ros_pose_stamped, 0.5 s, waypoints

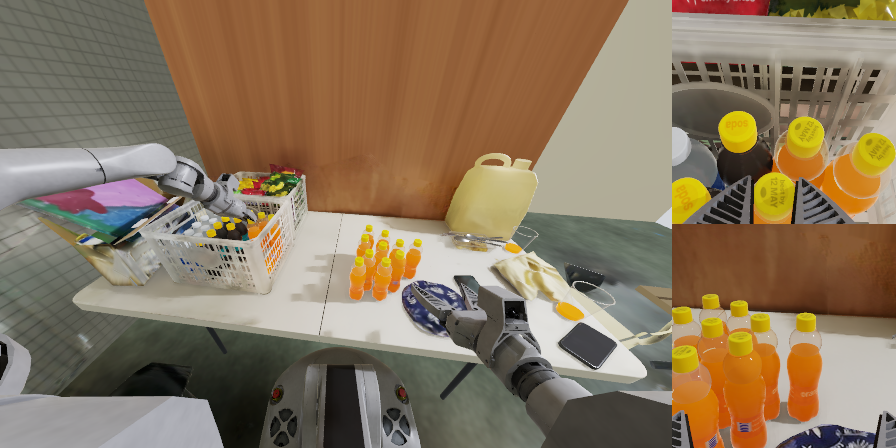R 212 -252 184, 93 2 -37, 1 -100 -1, 119. L 561 368 182, 64 -9 -76, -14 -99 0, 27. Base. Camera -117 23 600, 84 -1 -55, -1 -100 1
right_pose: {position: {x: 0.2125, y: -0.2520, z: 0.1841}, orientation: {x: -0.827, y: -0.003, z: -0.562, w: 0.008}}
right_gripper: {position: 0.1190}
left_pose: {position: {x: 0.5609, y: 0.3681, z: 0.1820}, orientation: {x: 0.937, y: -0.067, z: 0.342, w: 0.026}}
left_gripper: {position: 0.0268}
base: {forward: 0.0000, left: 0.0000, turn_left: 0.000}

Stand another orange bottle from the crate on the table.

right_pose: {position: {x: 0.2125, y: -0.2520, z: 0.1840}, orientation: {x: -0.827, y: -0.003, z: -0.562, w: 0.008}}
left_pose: {position: {x: 0.5419, y: 0.3513, z: 0.3771}, orientation: {x: 0.939, y: -0.069, z: 0.336, w: 0.023}}
left_gripper: {position: 0.0000}
